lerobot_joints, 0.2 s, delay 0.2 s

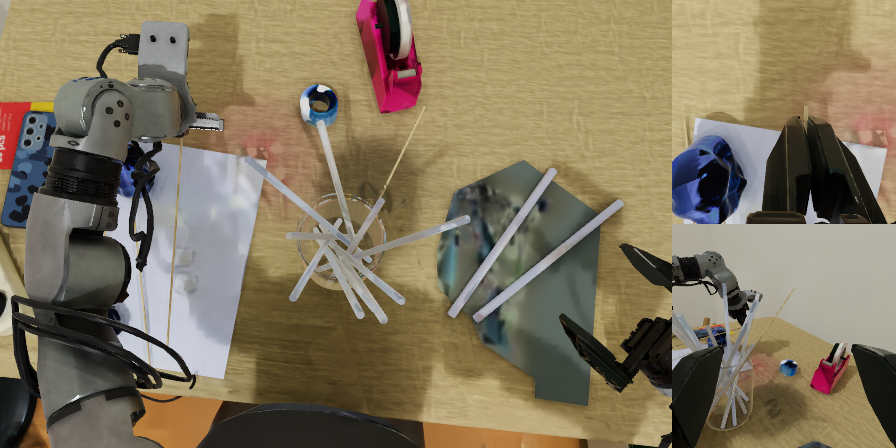R joints 36 -75 -25 -9 88 -34 68, 212 -226 270, 58 81 10, 81 -58 8, 78. L joints -82 47 -34 47 -87 71 36, 403 221 99, 44 9 -89, 10 -99 -5, 2. Camera 149 19 701, 20 -1 -98, 12 -99 4
{"right_j1.pos": 36.3, "right_j2.pos": -75.3, "right_j3.pos": -24.8, "right_j4.pos": -8.7, "right_j5.pos": 87.5, "right_j6.pos": -34.0, "right_j7.pos": 68.0, "right_grip.pos": 95, "left_j1.pos": -82.3, "left_j2.pos": 46.5, "left_j3.pos": -34.3, "left_j4.pos": 46.8, "left_j5.pos": -87.0, "left_j6.pos": 71.0, "left_j7.pos": 35.9, "left_grip.pos": 2}

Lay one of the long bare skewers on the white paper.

{"right_j1.pos": 36.3, "right_j2.pos": -75.3, "right_j3.pos": -24.8, "right_j4.pos": -8.7, "right_j5.pos": 87.5, "right_j6.pos": -34.0, "right_j7.pos": 68.0, "right_grip.pos": 96, "left_j1.pos": -77.3, "left_j2.pos": 46.3, "left_j3.pos": -32.0, "left_j4.pos": 44.1, "left_j5.pos": -90.3, "left_j6.pos": 69.0, "left_j7.pos": 42.2, "left_grip.pos": 0}
